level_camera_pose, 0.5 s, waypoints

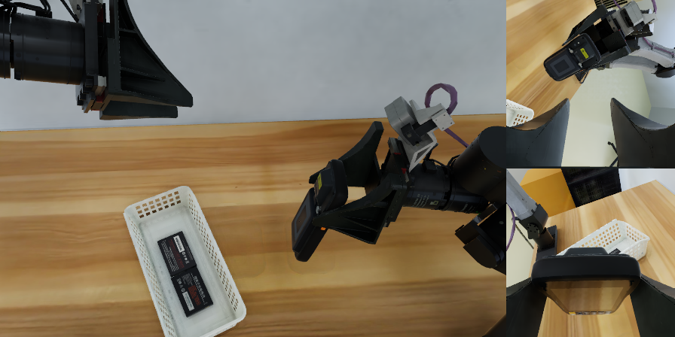R 106 472 264, -100 -3 8, 6 28 96, 75. L -73 323 293, 88 38 27, 46 -82 -35, 41. Camera 723, 3 84 54, 100 -3 0
R526618316400497508506528596075 L482581323588538527546418465041

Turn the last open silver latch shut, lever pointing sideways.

R531623319404517523527537589034 L473573323590530530542425449052
